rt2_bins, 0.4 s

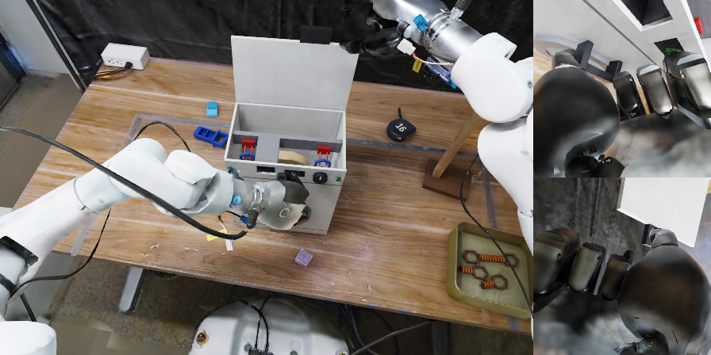R 608 -68 486, 31 69 -65, -88 -5 -48, 35, tips 2 -135 244, 3 -178 244, 13 -140 144, 30 -147 140, 45 -146 123. L 429 12 193, 69 2 -72, 2 -100 -1, 56, tips -46 127 241, -47 194 241, -17 145 148, 0 152 138, 18 158 127. Camera 38 -11 887, 54 7 -84, 14 -99 0

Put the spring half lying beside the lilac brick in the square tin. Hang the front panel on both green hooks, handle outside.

0 132 137 120 128 128 128 154 128 128 128 128 128 128 128 128 128 128 128 128 128 128 128 129 128 130 127 127 129 50 125 121 128 125 134 128 128 128 128 128 128 128 128 128 128
